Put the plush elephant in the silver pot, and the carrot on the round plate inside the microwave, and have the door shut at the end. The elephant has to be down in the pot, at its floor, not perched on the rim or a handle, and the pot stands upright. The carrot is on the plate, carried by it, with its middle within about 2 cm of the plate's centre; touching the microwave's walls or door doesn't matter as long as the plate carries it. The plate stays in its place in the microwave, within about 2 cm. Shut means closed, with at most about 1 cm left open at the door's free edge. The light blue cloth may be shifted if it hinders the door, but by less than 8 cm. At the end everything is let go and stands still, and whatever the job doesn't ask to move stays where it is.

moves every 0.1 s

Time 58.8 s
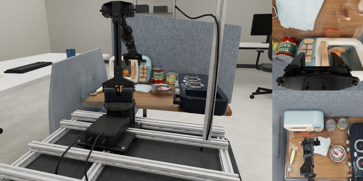C517 R494543503513582556403500522052

R497499486495499501500
R497499488496500501500
R497499489496500501500
R496499488495499501500
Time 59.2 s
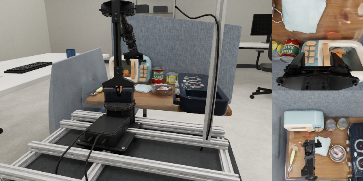C517 R495542500513584553403500523052

R497499488496499501500
R496500491497499500500
R495502494497499500500
R495502495
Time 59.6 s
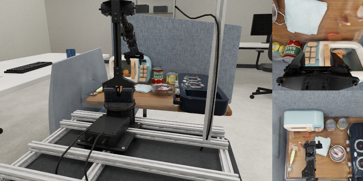C517 R496541498512585552403500523052

R495501495
R494502495
R494502495
R495501497
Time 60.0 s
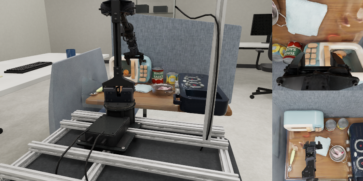C517 R496542497512585551403500524052

R497500498
hold
hold
hold
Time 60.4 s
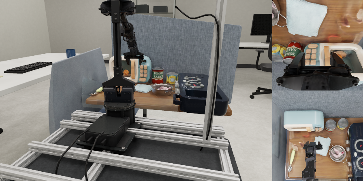C517 R496542497512586550403500524052

hold
hold
hold
hold
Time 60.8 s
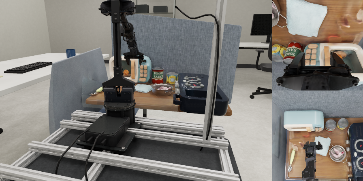C517 R496542497512586550403500524052

hold
hold
hold
hold
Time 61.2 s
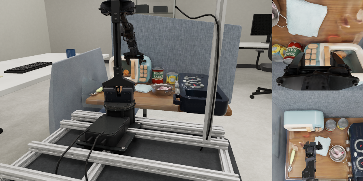C517 R496542497512586550403500524052

hold
hold
hold
hold
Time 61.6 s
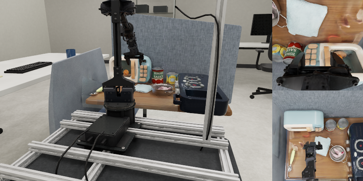C517 R496542497512586550403500524052

done
